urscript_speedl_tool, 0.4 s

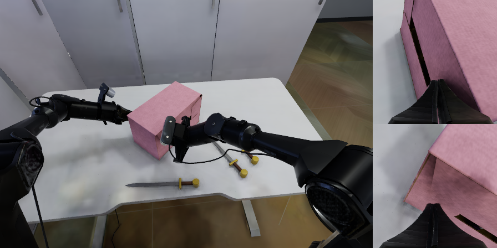R -58 513 365, -62 71 34, 17 -30 94, 0. L -187 495 468, 79 52 33, 54 -31 -78, 0. Camera 607, 0 76 65, 100 0 0

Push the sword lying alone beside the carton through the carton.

speedl(in_tool([0.001, -0.002, 0.001, 0.00, 0.00, 0.00]), a=5) # right
rq_move(255) # right
speedl(in_tool([0.006, -0.029, -0.008, 0.00, 0.00, 0.00]), a=5) # left
rq_move(255) # left
